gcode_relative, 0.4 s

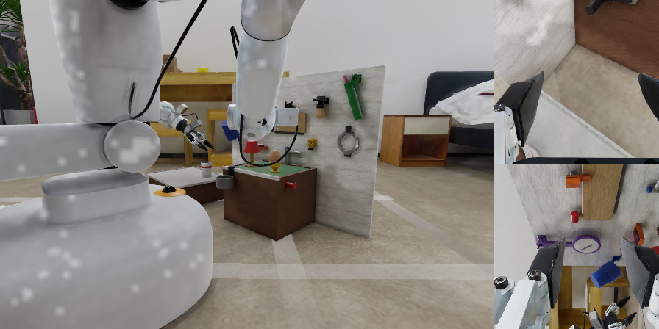R 427 -137 442, 82 57 0, 0 0 -100, 41. L 476 366 280, 48 -62 -62, -80 -60 -3, 73. Camera -212 -768 448, 62 76 -18, 77 -63 0

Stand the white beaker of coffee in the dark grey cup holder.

T1 G91 G1 X0.0 Y0.0 Z0.0 A0.0 B0.0 C0.0 S42.0
T2 G91 G1 X4.0 Y51.0 Z-27.0 A-0.1 B0.9 C4.2 S73.2
